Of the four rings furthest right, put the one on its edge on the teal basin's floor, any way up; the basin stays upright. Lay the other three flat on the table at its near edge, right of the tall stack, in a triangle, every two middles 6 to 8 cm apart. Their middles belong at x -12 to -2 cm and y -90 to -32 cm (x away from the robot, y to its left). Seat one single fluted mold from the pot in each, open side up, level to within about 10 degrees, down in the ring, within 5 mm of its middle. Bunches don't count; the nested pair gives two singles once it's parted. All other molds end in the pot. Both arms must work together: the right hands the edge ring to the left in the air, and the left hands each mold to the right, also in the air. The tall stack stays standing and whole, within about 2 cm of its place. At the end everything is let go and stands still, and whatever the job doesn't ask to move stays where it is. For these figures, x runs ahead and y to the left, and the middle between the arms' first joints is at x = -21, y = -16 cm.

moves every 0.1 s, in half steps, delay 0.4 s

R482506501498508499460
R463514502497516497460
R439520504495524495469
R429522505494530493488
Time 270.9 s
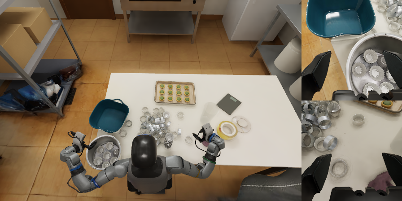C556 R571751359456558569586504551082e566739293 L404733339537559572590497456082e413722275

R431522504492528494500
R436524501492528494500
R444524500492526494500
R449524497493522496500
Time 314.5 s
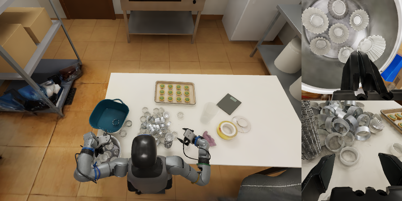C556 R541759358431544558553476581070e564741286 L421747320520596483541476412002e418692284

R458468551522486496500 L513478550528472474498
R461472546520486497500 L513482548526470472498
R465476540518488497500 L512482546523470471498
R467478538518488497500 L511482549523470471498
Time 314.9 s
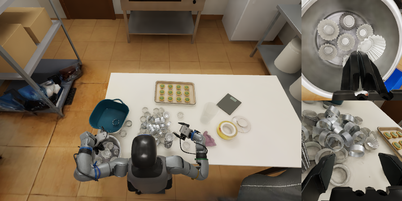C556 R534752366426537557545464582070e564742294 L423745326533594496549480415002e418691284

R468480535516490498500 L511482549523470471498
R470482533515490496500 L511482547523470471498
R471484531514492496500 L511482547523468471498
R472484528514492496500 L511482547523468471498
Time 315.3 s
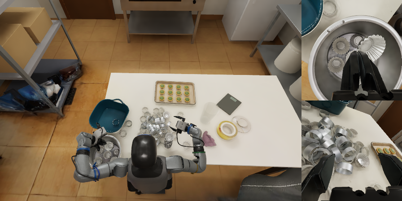C556 R527746374422530555538453580070e564743304 L426741334546587518560484422002e417693283

R474486526512492499500 L512482546521470471498
R475486523512492499500 L512482546521472471498
R477488521512492499500 L515482548523472471498
R476488519512492497500 L515480548525472470498
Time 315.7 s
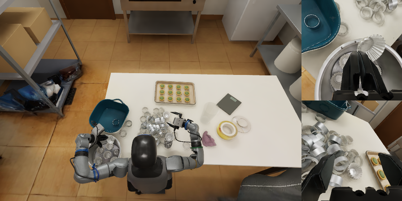C556 R523743380420527554533445577070e562743311 L428738343555574539571484431002e416696283

R477488516510494497500 L515480548525472470498
R481488515508494498500 L513480548523472471498
R483490513508494498500 L513480548523472471498
R484490510508494498500 L513480548525472470498
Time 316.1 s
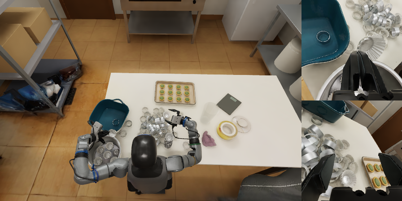C556 R520741383418524552531441575070e560744315 L429735350556560557579482441002e415697282

R484492509506496498500 L527478553521480471498e484536517
R486492508506496498500 L541476559516488473498e473572530
R484490509506496498500 L550482557504502478498
R484488510508494500500 L551510551487510483498
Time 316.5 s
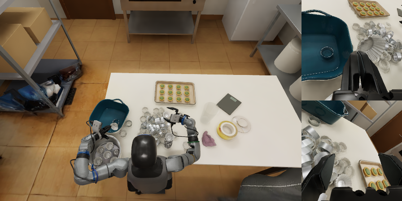C556 R517739386417522551528437572070e558743319 L432731360552539576585475454002e414701282

R482488511508494500500 L548534549476514488498
R486492508506496498500 L535550532473510493498
R488494503 L537568531468510503498
R490494501 L547548535477512506498
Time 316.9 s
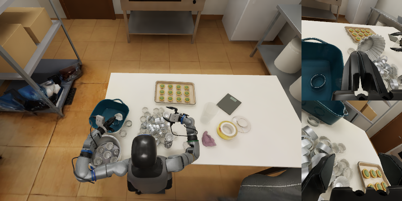C556 R516739387417521551527435571070e558743320 L440720371554516582582470452002e410712288

R490492501 L562520545488516507498
R490492501 L559544544481514515498
R490492501 L561550542482512526498
R492494502 L556544541486510533498e538518589
